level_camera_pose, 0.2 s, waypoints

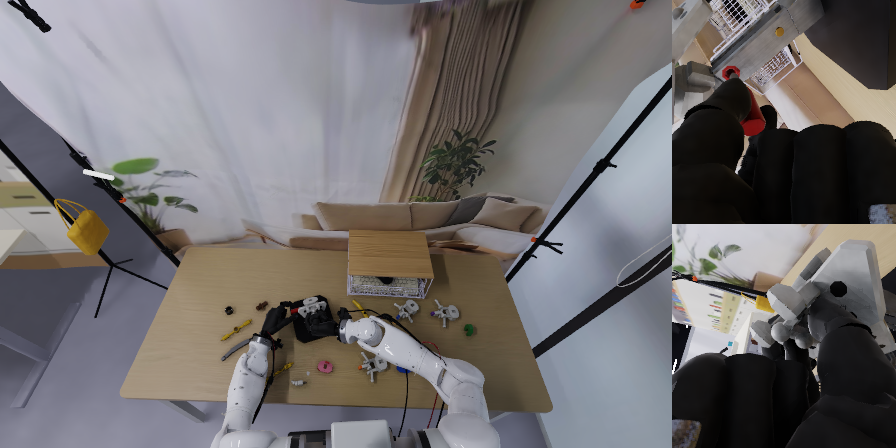R -71 1107 540, -32 49 81, 94 7 32, 16, tips 5 -132 204, 13 -150 194, -20 -127 106, -7 -125 94, 13 -116 90. L -151 1154 568, 95 -3 31, -31 1 95, 14, tips -11 141 204, 5 157 195, -19 130 105, -5 128 94, 12 123 87. Camera 1270, 1 74 67, 100 -1 0
R482777385468549581594507532016t500500500i500500500m500500500r500500500l500500500 L462789392595497531469501595014t500500500i500500500m500500500r500500500l500500500

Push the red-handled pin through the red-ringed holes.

R482777385469549581594507532000t499500500 L465789393595497531469501595000
